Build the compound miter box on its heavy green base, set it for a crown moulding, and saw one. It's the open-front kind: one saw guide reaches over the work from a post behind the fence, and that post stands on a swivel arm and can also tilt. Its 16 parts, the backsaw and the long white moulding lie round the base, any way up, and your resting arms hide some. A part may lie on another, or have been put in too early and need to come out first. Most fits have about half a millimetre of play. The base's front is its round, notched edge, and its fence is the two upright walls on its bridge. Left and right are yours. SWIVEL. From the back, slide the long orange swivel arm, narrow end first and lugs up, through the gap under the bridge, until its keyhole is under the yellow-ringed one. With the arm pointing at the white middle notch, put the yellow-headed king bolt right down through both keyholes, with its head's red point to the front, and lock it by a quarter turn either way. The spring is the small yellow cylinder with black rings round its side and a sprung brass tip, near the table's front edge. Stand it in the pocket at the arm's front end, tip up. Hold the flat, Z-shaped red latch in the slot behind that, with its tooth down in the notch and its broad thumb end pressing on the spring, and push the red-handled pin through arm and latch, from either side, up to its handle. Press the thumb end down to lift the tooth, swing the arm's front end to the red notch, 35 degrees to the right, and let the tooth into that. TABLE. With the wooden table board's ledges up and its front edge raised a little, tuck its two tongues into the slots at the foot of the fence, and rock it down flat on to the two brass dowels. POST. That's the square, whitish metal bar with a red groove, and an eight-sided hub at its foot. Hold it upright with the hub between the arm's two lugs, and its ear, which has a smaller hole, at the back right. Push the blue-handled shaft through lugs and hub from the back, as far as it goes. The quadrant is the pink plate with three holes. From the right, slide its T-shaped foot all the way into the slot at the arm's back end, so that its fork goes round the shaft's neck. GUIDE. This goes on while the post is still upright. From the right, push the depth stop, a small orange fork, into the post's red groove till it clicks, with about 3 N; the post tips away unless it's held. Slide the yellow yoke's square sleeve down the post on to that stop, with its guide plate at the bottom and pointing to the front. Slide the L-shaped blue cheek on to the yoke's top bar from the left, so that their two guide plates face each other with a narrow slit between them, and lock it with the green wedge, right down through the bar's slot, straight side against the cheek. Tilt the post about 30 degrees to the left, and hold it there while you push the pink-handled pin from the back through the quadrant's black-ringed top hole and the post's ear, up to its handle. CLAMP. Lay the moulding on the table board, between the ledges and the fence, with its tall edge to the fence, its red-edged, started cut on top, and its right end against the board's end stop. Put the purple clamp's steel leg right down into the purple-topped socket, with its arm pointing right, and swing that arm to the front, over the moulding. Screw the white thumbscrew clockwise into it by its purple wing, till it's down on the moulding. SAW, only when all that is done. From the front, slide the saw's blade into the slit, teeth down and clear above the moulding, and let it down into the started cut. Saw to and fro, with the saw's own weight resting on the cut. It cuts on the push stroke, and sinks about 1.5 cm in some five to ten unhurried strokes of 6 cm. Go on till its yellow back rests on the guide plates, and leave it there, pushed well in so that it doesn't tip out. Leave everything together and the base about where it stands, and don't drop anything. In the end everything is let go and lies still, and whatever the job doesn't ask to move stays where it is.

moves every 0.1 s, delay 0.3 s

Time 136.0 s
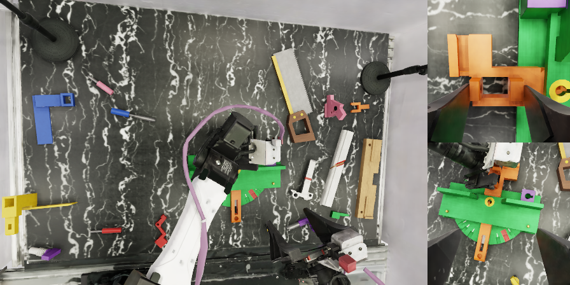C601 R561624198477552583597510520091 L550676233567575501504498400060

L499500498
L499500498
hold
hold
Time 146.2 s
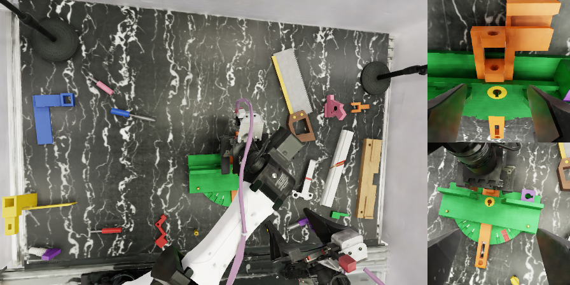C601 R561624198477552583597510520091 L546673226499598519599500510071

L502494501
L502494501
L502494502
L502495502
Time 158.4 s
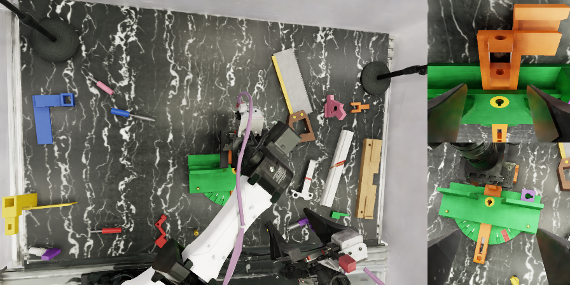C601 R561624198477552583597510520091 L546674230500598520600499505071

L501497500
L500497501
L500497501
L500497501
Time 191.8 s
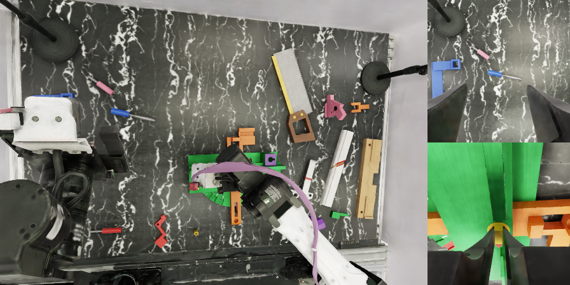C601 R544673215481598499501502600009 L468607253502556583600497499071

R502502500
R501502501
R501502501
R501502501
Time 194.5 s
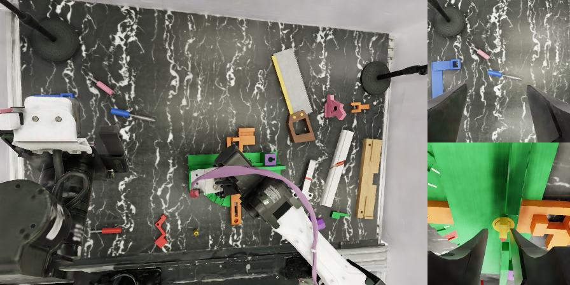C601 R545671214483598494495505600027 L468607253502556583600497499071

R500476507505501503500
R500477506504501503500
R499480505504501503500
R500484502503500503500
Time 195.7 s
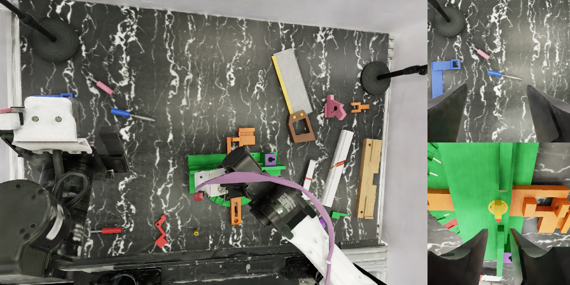C601 R545664215481598498496501600027 L468607253502556583600497499071

R500505499
R500505499
R500505499
R500505499
R500504500
R500504500
R500503500
R500503500
R503493504501504501500 L512509496496502499500
R505482509502508503500 L523517492493503497500
R507474513505512505500 L533525487490505496466
R509467518507515507500 L540533482487505494466
R511462520509517508500 L541539478485505494475
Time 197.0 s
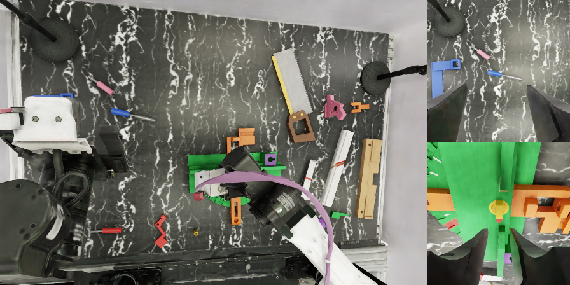C601 R546664215481598498497501600027 L469607252503556583600497499071

R507461517509514508500 L530534481487503495500
R505457516510514509500 L529531478487502496500
R505457517511515510500 L530530476487502496500
R506456519512516511500 L535533472485503496500
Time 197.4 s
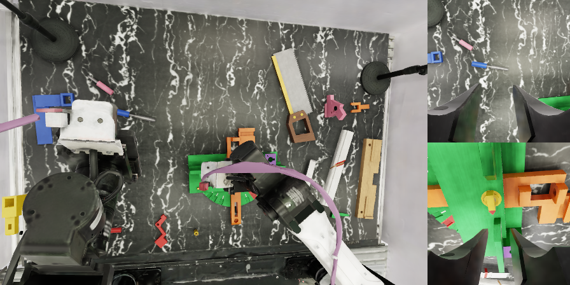C601 R550661218480598502510500600027 L480614248510564577600492494038

R505460518511514510500 L528529475487503496500
R506460518511515510500 L526528473486502497500
R507463516511515510500 L526529470486502497500
R509462517511517510500 L531533465484503497500
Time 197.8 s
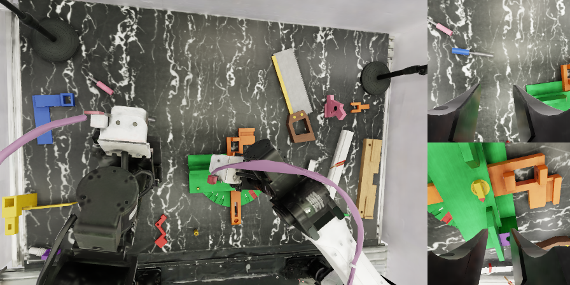C601 R552655222476596511521495598027 L489621243515570570599489491038

R508465515510514509500 L527530469486503498500
R508463516510514510500 L524527467486502499500
R508464515510515510500 L523526465486501499500
R510462516511516511500 L527530460484502499500
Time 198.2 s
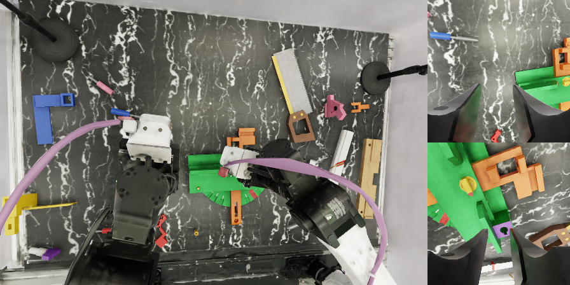C601 R554650224473594519533491594027 L497628236518577561598486489038

R509465514510514510500 L521527464486502500500
R509463514511514511500 L518525462486501500500
R509462514511515511500 L517525461485501501500
R511462515512516512500 L520528455484502501500
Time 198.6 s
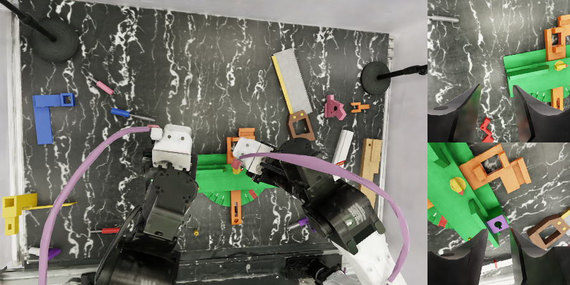C601 R557645227471592526545489589027 L505635229520583553598484487038

R509465513511514510500 L517523460486502501500
R510463514511514511500 L514524458486501502500
R510462514511514511500 L512523456485500503500
R511461515512516512500 L514526450484501504500
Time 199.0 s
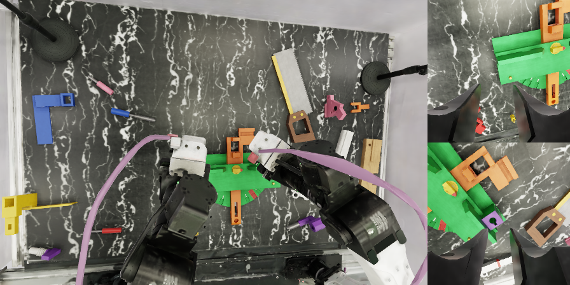C601 R560640229469589535556487582027 L510641220521588543598484487038

R510465513511513511500 L510521456486501504500
R511462513512514512500 L507521455486501504500
R511461513512514512500 L505521454486500505500
R513459514512516513500 L506525447484501506500
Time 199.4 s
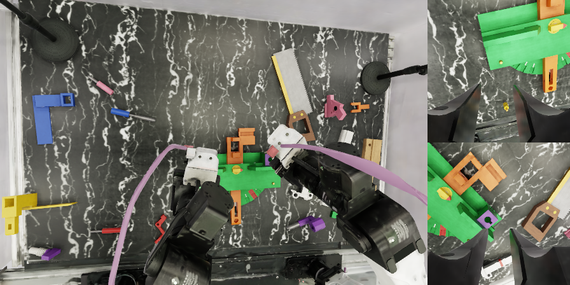C601 R563635232469585543566487574027 L516648210519592533598485486038

R510462512512513511500 L504520453486501506500
R511461512512513512500 L500519453487500507500
R512461511512514512500 L497520453487500507500
R514459512513515513500 L497524446485500509500
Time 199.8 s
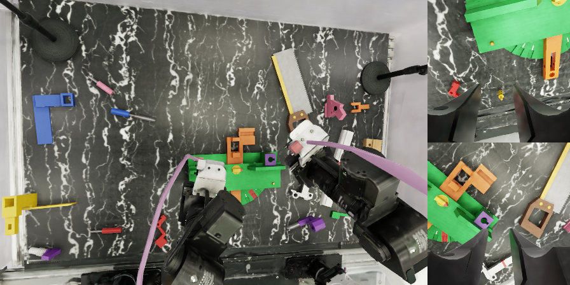C601 R567630234469580551575488565027 L519654200516596523598487485038

R512462511512513512500 L496519453487501508500
R513459511513513513500 L494518455488500508500
R512458511513513513500 L491519458488499509500
R513459510513514513500 L489521456488500509500
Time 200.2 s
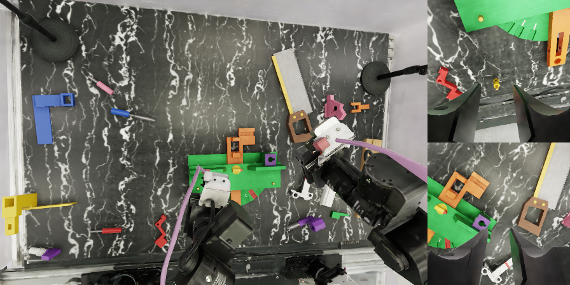C601 R570625235469576558582490556027 L520660189512598515598491484038

R512461509513512512500 L490517461490500508500
R511463508512511511500 L489516468491500507500
R510464508512510510500 L489514474493499506500
R509466509512510509500 L490514477494499506500
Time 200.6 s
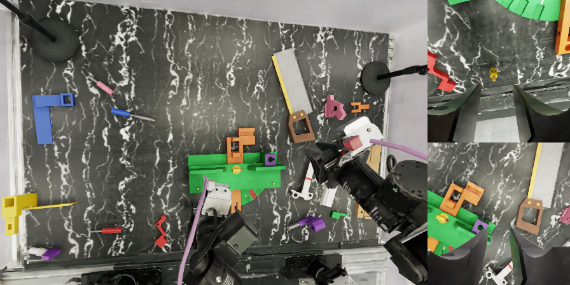C601 R573620236470570565588494547027 L520665180507599508598495483038

R508468508511509509500 L491513479494499505500
R508469507511508508500 L493511481495500504500
R508468506511507508500 L493509485495500504500
R509468506511507508500 L493507486496500504500
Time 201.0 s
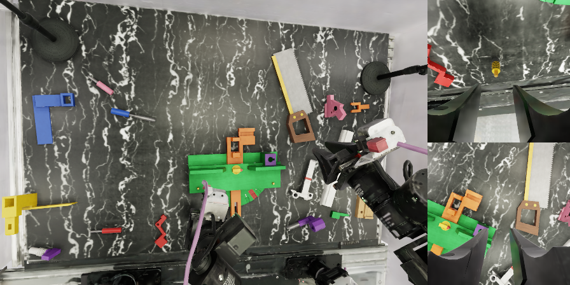C601 R575617237471566569591497541027 L518668176503600504599498484038

R509467505511507508500 L493505487496500504500
R507469505510506507500 L492505487496500504500
R505472505510505506500 L492505487495500504500
R504475505509504505500 L492505487495500504500
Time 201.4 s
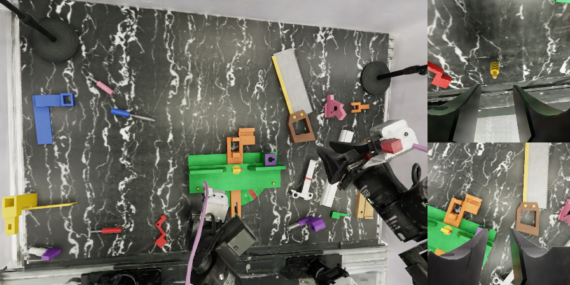C601 R577615237472563572593499536027 L519669176503600505599498484038

R504476505509503504500 L493504488496500503500
R504475504509503504500 L494503490497500503500
R504475504509503504500 L494501493497500503500
R503477504508503504500 L496499496
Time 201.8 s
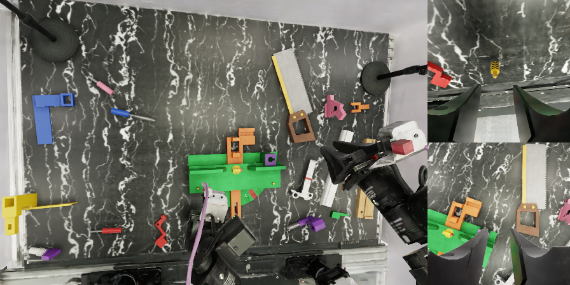C601 R577614238473562573594500535027 L518670174502600503599498484038

R502484503506502503500 L498499499
R500493502
R499501502
R499505501 L501499502
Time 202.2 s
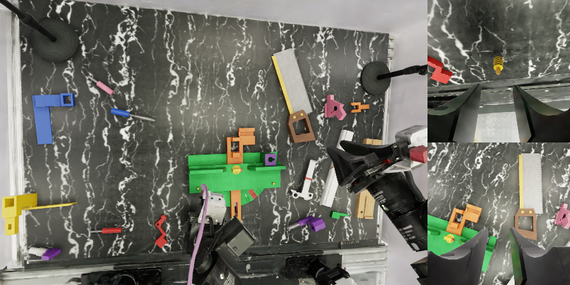C601 R578607238473555579595501532027 L517671172499600501599501484038

R500506500 L501499502
R500506500 L502499502
R500505500 L502499502
R499504500 L502499502
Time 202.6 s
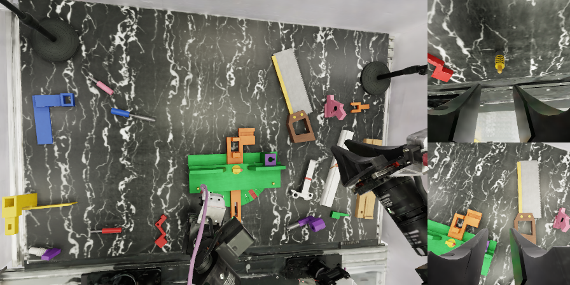C601 R578606239473554580595501532027 L516671172499600501599501484038

R499503501 L502499502
R500503501 L502499502
R500503501 L501500502
R499503500
R500503500
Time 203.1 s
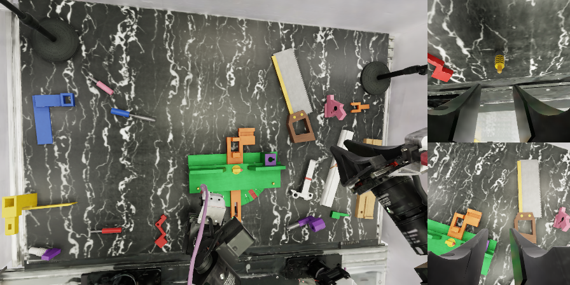C601 R578607239473554579595501532027 L517671172499600501599501484038

R500503500
R500502500
hold
hold
hold
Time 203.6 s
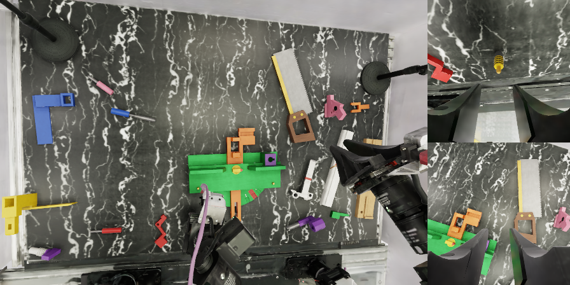C601 R578607239473555579595501532027 L517671172499600501599501484038

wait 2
L501508500500499499500
L501515499500498499500
L501516499
L499520498
L499519498
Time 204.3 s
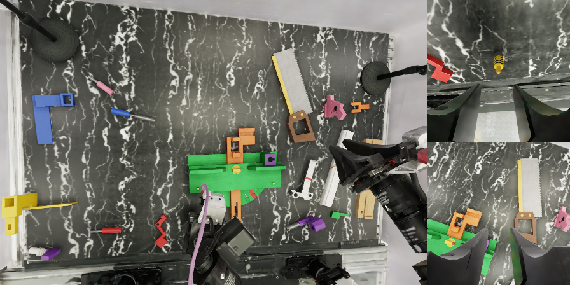C601 R578608239473555579595501532027 L517671173500600501599500484038

L500518498
L500514498
L500513499
L499513499
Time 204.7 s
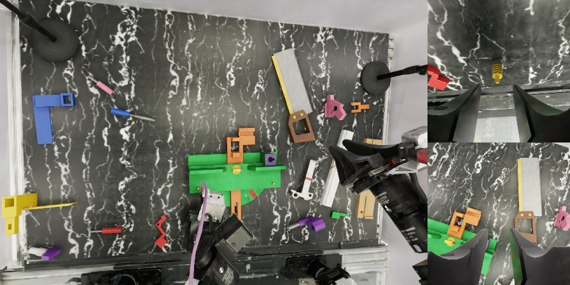C601 R578608239473555579595501532027 L517676172500600501599500484038

L498515498
L498515497
L498513497
L499509497
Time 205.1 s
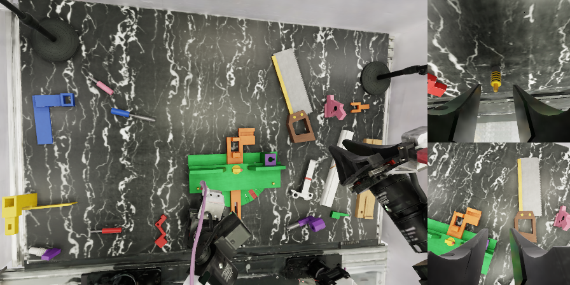C601 R578608239473555579595501532027 L518678173500600501599500484038

L498507497
L498506497
L497506497
L497506497
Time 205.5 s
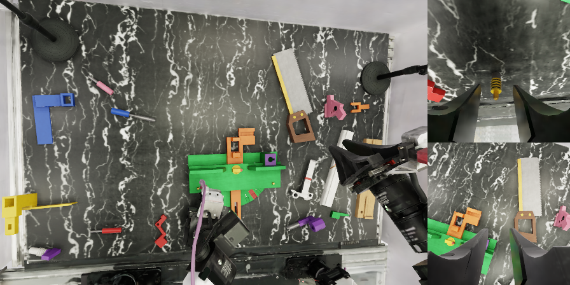C601 R578608239473555579595501532027 L518680173501600501599500484038

L497505497
L499502498
hold
hold
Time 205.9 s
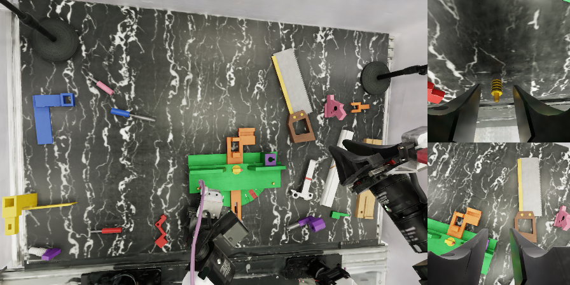C601 R578608239473555579595501532027 L517681172500600501599500485038

L500500500500500500462
L500500500500500500462
L499500500500500500475
L499500500500500501489
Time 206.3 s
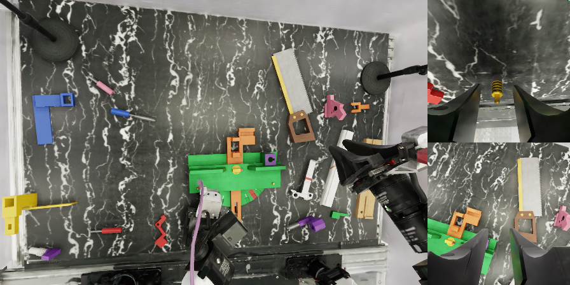C601 R578608239473555579595501532027 L517681172500600501599500486026

L499500500500500501489
L500500500500500500489
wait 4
R486492502503497501500 L502489502500501501490
R473486504505494503500 L505479503500502501490
R460480505508491504500 L512470506500506500490
R451479504509489505500 L519464510501510500490
R447480504510488506500 L522464509500513500490
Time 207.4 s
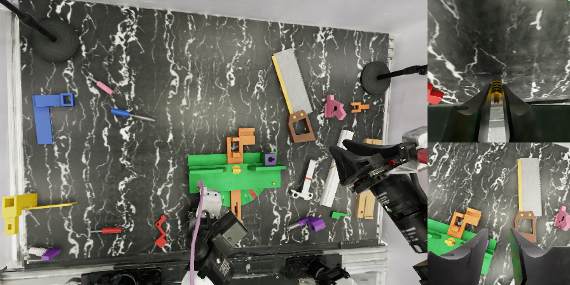C601 R578606239472554580595501532027 L517680172500600500599500486012

R460484504508491505500 L515474504499512502490
R461481502509492505500 L513480502499513502490
R459477499509491506500 L514484501499515503490
R452473497511490507500 L520482504499518502490
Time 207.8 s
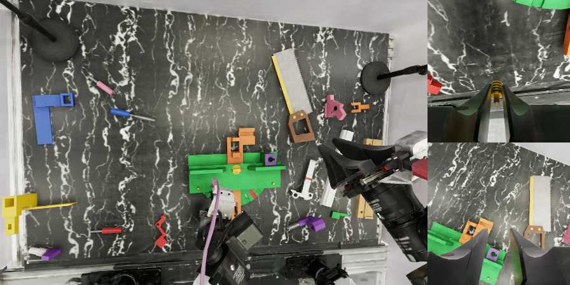C601 R566601240463547580591501541027 L525671176503600503598498479012

R458477498509491506500 L519484504500515501490
R459477495509492506500 L518488504500516501490
R460477493509492506500 L517491503500516501490
R455474489510491507500 L523492504500518501490
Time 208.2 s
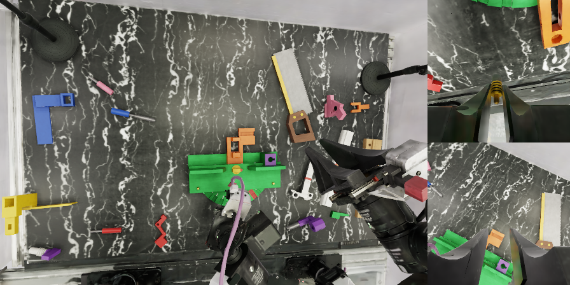C601 R556595239455539580587501548027 L531668177502600502595499467012

R462477490509492506500 L520493504501515500490
R463475489509493507500 L518495503501515500490
R464474487509493507500 L516497502501515500490
R460471482510493508500 L520498503501516500490
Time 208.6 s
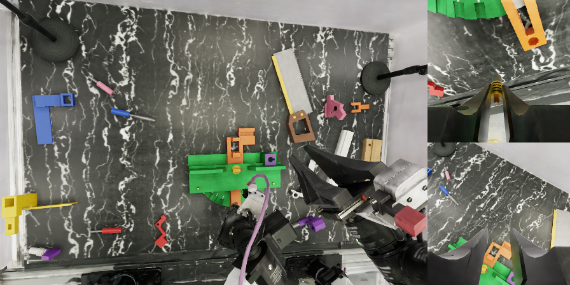C601 R545589236447532578583501556027 L538667178501600501590499456012

R466475485509494507500 L518498503501513500490
R469474483509495507500 L515500502501512500490
R472472482509496508500 L512501502501511500490
R470467477510496509500 L513502502501511500490
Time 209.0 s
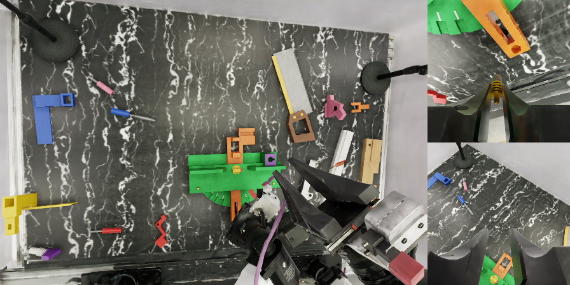C601 R535584231439524576578501563027 L543669178501600501584499446012

R474469479509496508500 L512501502501510500490
R478465475509497509500 L511503502501509499490
R481462473509497510500 L510505502502508499490
R480458467510497511500 L510507503502507499490
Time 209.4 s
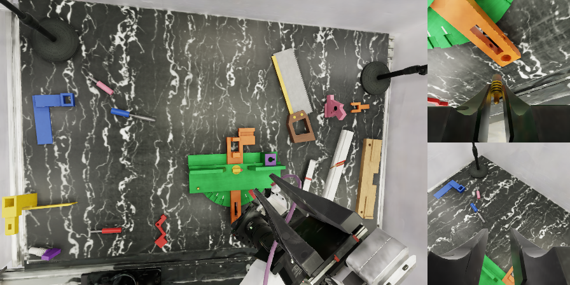C601 R527580225434518573574500567027 L546671178501600500580500440012

R485461470509497510500 L511506503502506498490
R489457468509498512500 L509503503502505498490
R493455466508498512500 L508499504502504498490
R492454460508498513500 L507497504503504497490
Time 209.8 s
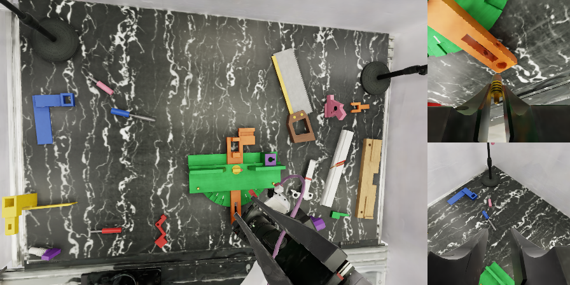C601 R519575218429511570570500571027 L547674177499600499578500437012

R493461466507498511500 L507497504502504498490
R496462465506498512500 L506497504502504498490
R499464465506499512500 L505496503502503498490
R499464459505499513500 L504497502502502498490
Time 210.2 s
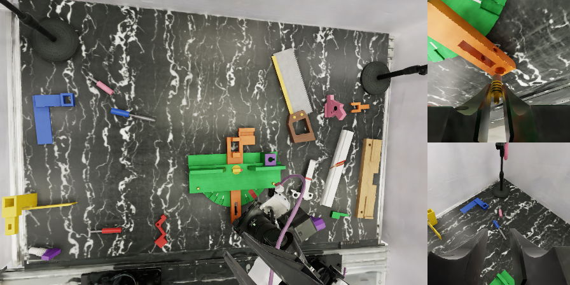C601 R515567208426502567567500574027 L548675177500600500577500436012

R499471464504499511500 L503497502
R502476464502499510500 L502497502
R504481465501500510500 L501497502
R503484459500499509500 L500498502
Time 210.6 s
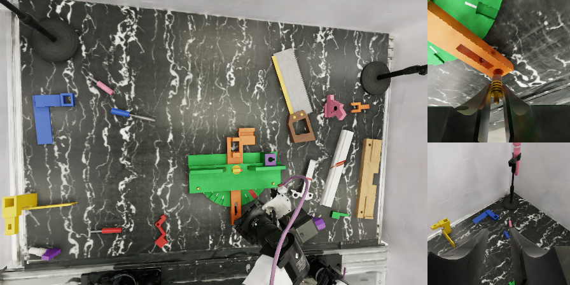C601 R513558197424492564564502576027 L549674178501600500575499434012

R503487466500499508500 L500498501
R508487466498500509500
R512491466497501509500
R513494458496500509500
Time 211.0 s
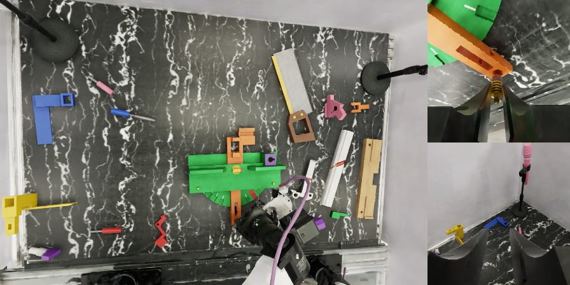C601 R513553186422486562562504579027 L549674178502600501575500434012

R510494465496500508500
R514500469495502507500
R516507470494503506500
R516518463492502504500
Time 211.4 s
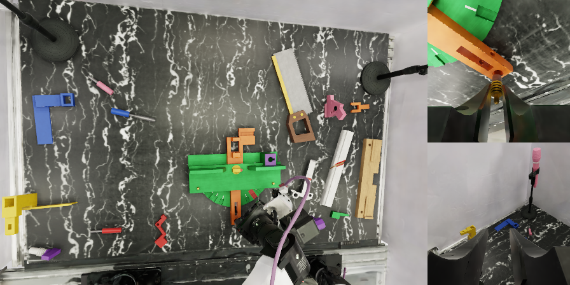C601 R515550174422482560559508580027 L549674178502600501575500434012

R512514471493501503500
R513518476493502502500
R512525479493503500500
R511539474492503497500
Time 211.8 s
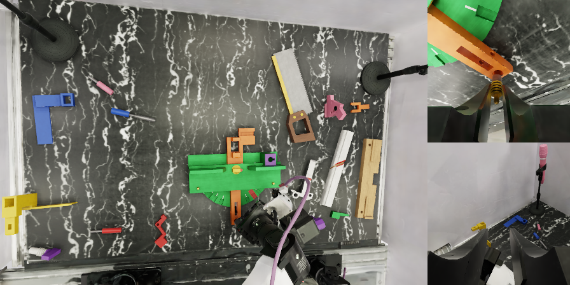C601 R519552162422483560558513580027 L549674178502600501575500434012

R507532477493502498500
R507534482494503497500
R506537485494503496500
R506543482494502495500
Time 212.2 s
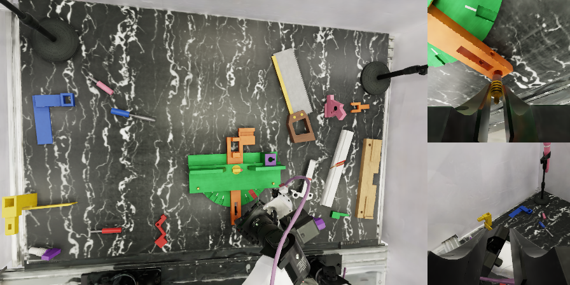C601 R522559155422487561559516579027 L549674178502600501575500434012

R504546481495502493500
R504549482495502492500
R503538488496503494500
R502542488497502492500
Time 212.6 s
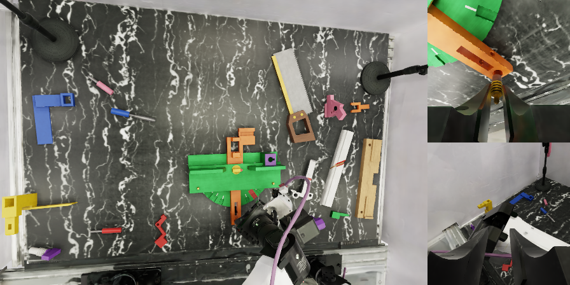C601 R524569150422493562560517578027 L550674178502600501575500434012

R503545488498502491500
R503544488499502491500
R503549488499502489500
R503551488500502489500
